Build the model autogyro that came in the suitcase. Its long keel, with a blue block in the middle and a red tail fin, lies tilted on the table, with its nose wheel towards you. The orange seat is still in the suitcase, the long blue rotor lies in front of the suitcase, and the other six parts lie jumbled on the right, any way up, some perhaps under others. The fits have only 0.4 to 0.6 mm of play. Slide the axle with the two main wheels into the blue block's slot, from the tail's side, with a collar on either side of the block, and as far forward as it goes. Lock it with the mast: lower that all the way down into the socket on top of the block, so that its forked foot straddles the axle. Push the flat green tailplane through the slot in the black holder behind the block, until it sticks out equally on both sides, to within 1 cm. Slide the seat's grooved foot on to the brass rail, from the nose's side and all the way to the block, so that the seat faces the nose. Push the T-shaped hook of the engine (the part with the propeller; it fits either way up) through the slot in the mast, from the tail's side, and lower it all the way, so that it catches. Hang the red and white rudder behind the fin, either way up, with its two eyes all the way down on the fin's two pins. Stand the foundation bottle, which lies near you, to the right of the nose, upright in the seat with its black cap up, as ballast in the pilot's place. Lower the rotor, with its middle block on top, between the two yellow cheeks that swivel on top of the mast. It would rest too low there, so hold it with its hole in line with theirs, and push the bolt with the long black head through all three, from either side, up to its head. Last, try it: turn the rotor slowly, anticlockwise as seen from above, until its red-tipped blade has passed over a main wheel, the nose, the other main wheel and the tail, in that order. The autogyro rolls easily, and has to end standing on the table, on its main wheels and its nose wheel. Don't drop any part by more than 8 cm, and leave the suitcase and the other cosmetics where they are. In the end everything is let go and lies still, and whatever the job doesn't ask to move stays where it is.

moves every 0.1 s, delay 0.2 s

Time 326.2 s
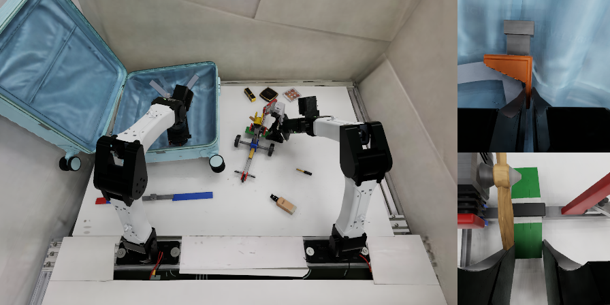C560 R537706392418551527531500595032 L451696374482594530597511522006

L499485510508500501495
L499486510507500501495
L497488510507500501495
L495491510506500502495
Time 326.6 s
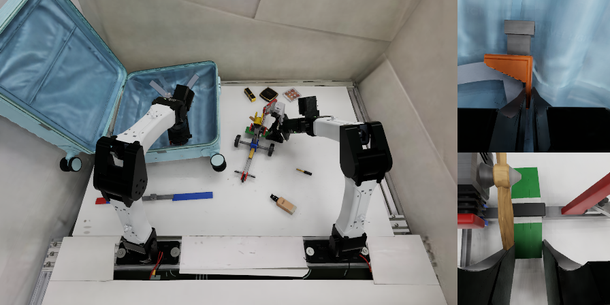C560 R537706392418551527531500595032 L452695374483594531597511522006

L494493510505500502495
L495494510505500502495
L496495510505500502495
L497495509504500502495
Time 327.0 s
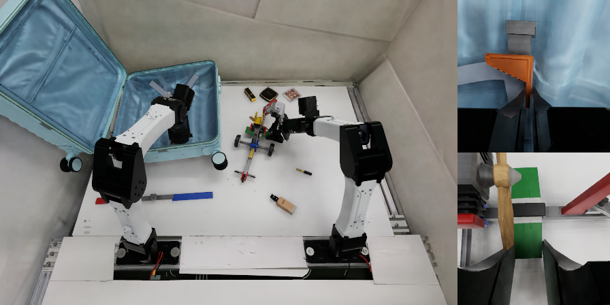C560 R537706392418551527531500595032 L452694374483593532597510522006

L497495509504500502495
L497496509504500502495
L497496509504500502495
L497496509504500501495
L497496509504499501495
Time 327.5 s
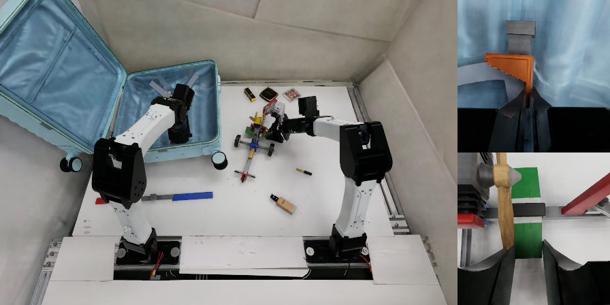C560 R537706392418551527531500595032 L452693374483593532597510521006

L498496509504499501495
L498497508504499501495
L498497508504499501495
L498497508504499501495
L498497507503499501495
L498498507503499501495
L498498507503499501495
L498498507503499501495
L498498506503499501495
L497498505
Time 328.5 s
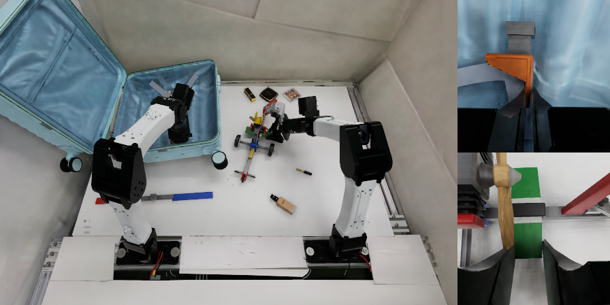C560 R537706392418551527531500595032 L452693375483593534597510520006

L497499503
L497499502
L497500501
L497500501
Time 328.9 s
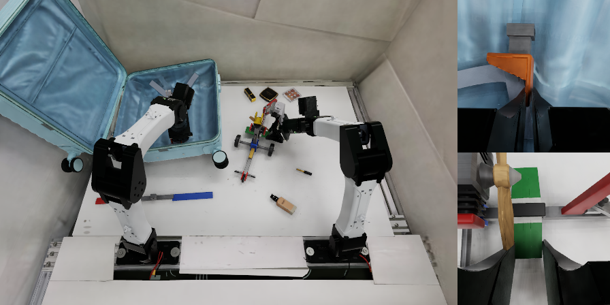C560 R537706392418551527531500595032 L452693376484592535597509521007

L497500500
L499500503498494496494
L502499506495489490494
L505498508493485485494
L508505503488484481492
L508514500484482479492
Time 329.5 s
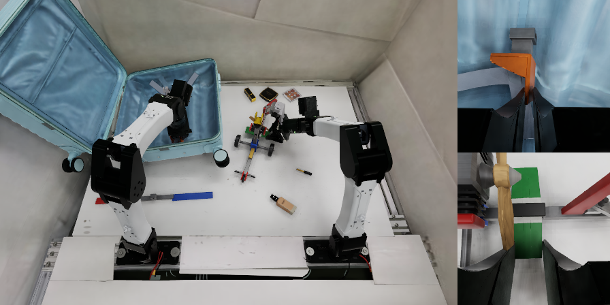C560 R537706392418551527531500595032 L452689379485591538597505526009

L506522495479481477494
L504524492477480476494
L504523492476479475495
L504522491476478474495
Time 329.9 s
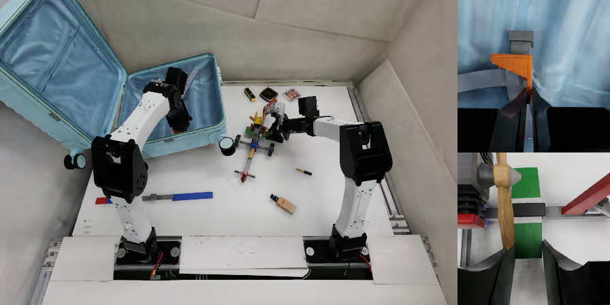C560 R537706392418551527531500595032 L455684384495593537592490538006

L504520491475477474496
L503518491474475472496
L503517490473474471496
L502517489472472470496
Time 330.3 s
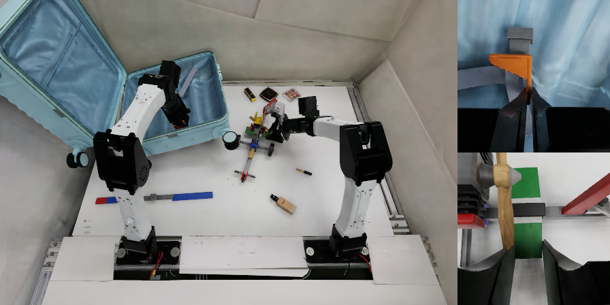C560 R537706392418551527531500595032 L457682388506595530584478550005

L501517489470471470496
L501517491470470468496
L501516493470469467495
L501516497470467466495
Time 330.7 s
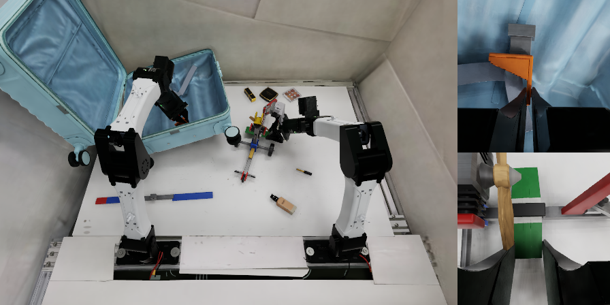C560 R537706392418551527531500595032 L457681389516596523573473563006

L501516500470466465495
L500515503470466464495
L508519491466471461495
L530534473458479456496
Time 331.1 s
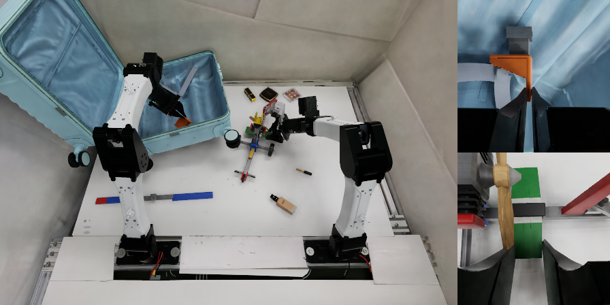C560 R537706392418551527531500595032 L447675399521592532549462578005

L552554456452491456496
L560562451451498459496
L555564450453501464496
L552563448453502466496
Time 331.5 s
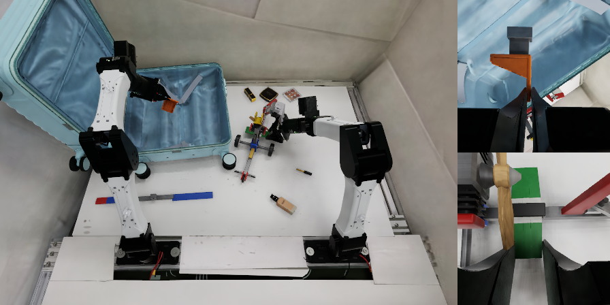C560 R537706392418551527531500595032 L441668405526587542529452582005

L551562446454502467496
L550562446454503468496
L548561447455503469496
L545555448458504472496
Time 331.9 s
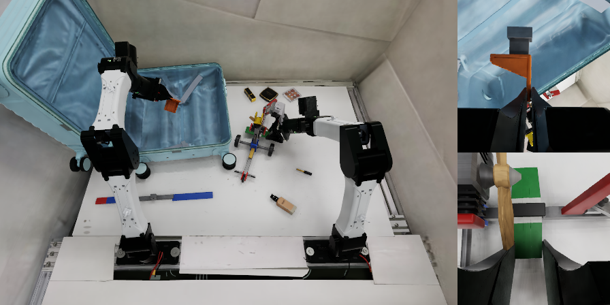C560 R537706392418551527531500595032 L443669406530587539525453585005

L539543451464504474496
L531523461469499472496
L522504473473493469496
L514490484477488467496
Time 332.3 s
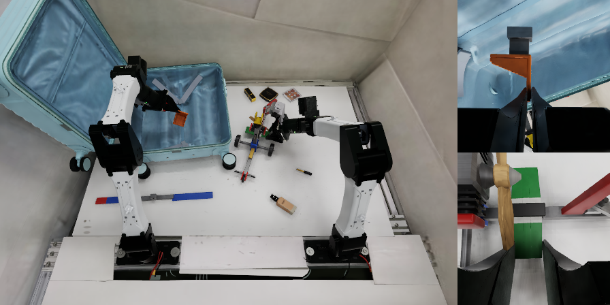C560 R537706392418551527531500595032 L449685399539590518521472594005

L510481491479485467496
L504475496480483467496
L501474498480482466496
L498481496477482466496
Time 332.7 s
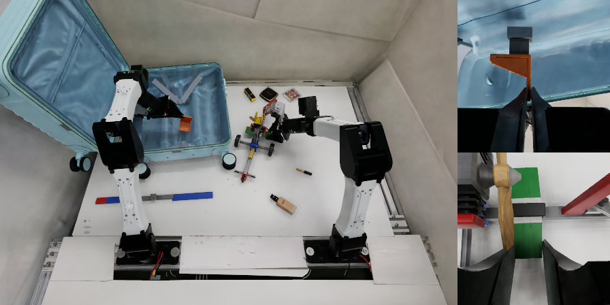C560 R537706392418551527531500595032 L451687400550586513509479597005

L496493492476484468496
L495503489474485470496
L496510485474488473496
L497517482473490475496
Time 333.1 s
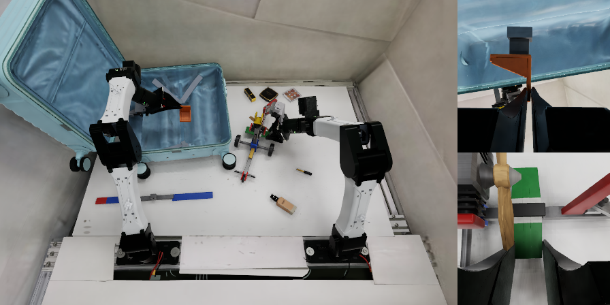C560 R537706392418551527531500595032 L450679405561577521494478597005

L498522479473492476496
L498526478473493476496
L498530477473493476496
L498533476473493476496
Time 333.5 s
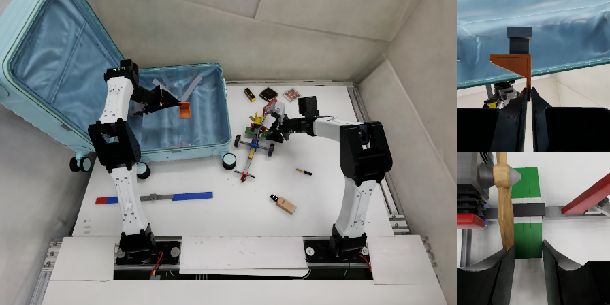C560 R537706392418551527531500595032 L450678407561575523490478597005

L498534476472494476496
L498532476472494476496
L499534475471494476496
L499534475471495476496
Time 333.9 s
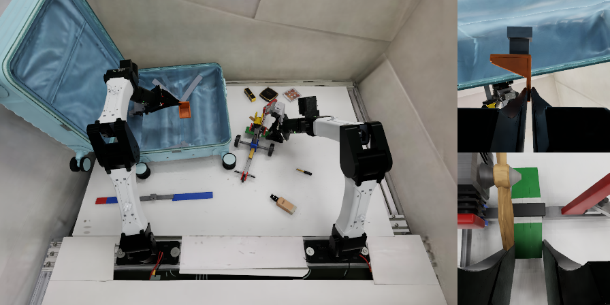C560 R537706392418551527531500595032 L449678407561575525490476597005

L499534474471495476496
L499533474471495476496
L499534474471495476496
L499534474471495476496
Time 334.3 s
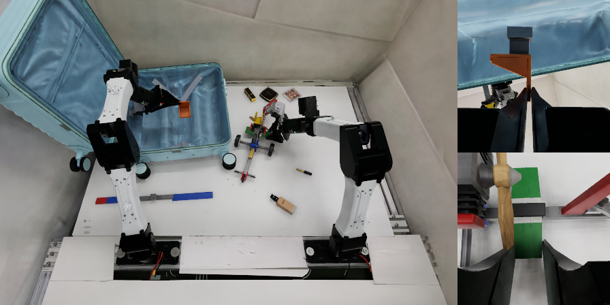C560 R537706392418551527531500595032 L449678408561575526489476596005

L499534473471495476496
L499534473471496476496
L499534473471496476496
L499533473471496476496
L499534473471496476496
L499534473471496476496
L500500500500500500496
hold
L499502499
L501499494497501495496
L504497489495502492496
L507495488494502490496
